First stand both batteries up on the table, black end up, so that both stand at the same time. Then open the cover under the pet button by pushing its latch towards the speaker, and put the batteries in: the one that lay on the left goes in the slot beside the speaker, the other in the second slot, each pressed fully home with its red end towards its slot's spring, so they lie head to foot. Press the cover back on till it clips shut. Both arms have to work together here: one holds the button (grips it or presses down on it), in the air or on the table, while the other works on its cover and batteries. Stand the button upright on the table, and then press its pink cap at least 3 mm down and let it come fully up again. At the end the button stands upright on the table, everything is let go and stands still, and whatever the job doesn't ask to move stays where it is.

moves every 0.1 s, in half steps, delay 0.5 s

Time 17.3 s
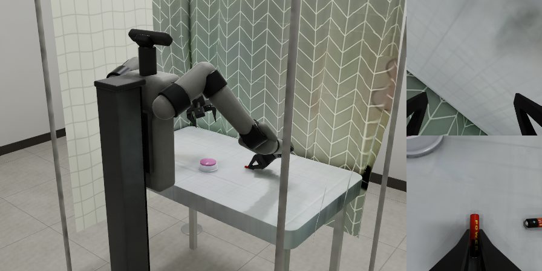C520 R551706707434565538550500586009e544635616 L504669743530595511404530502089e400629715

R522464498502484462500
R522468489501482463500
R524472488501482463500
R525474487501482463500
R523476487502484462500
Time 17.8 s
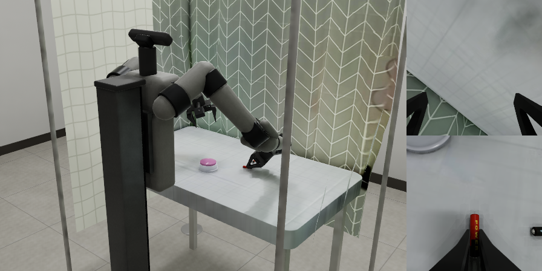C520 R549704706442574532542494590009e546631613 L504669743530595511404530502089e400629715

R524476485502484462500
R524478482501482463500
R527478483501482463500
R526478484501482463500
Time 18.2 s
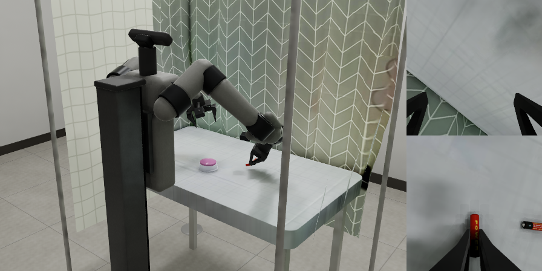C520 R553700703460588525526484595009e549624609 L504669743530595511404530502089e400629715

R524480485501484463500
R524482485501484463500
R523482484502482465500
R522482482504482463500
